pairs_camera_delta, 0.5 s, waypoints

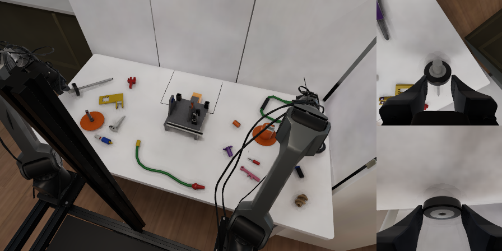R 488 70 876, 46 66 60, 39 -75 52, 62. L -540 -175 1001, 17 26 95, -53 -79 31, 38. Camera 799, 0 -57 -82

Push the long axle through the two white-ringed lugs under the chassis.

R: position x=-1 y=-3 z=-4 rotation rx=-0.2 ry=-0.1 rz=+0.1 grip=-40 | L: position x=+0 y=+0 z=+0 rotation rx=-0.1 ry=+0.0 rz=+0.1 grip=-1
